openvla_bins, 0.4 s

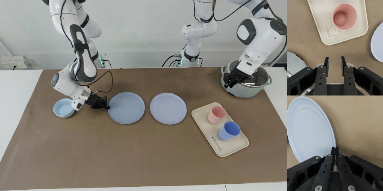R -221 72 995, 55 43 72, -83 37 41, 4. L 451 -53 862, -10 57 82, -99 3 -14, 27. Camera 892, 1 -57 -82

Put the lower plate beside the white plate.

128 129 130 128 128 128 0 128 128 128 128 128 128 82
